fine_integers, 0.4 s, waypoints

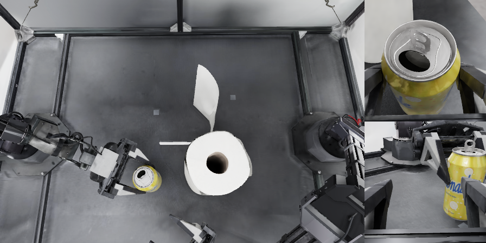R -244 41 158, 61 79 8, 79 -61 7, 69. L -117 92 119, -31 -83 -47, -94 35 0, 64. Camera -158 -6 799, 28 0 -96, 0 -100 0
-24419,4059,15796,-15815,-8560,-17803,6937,-11737,9178,11879,12259,-17620,7326,6419

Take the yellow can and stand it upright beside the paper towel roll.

-24621,3460,15996,-15936,-8543,-17789,6960,-10539,8575,9479,12430,-17768,7306,4708
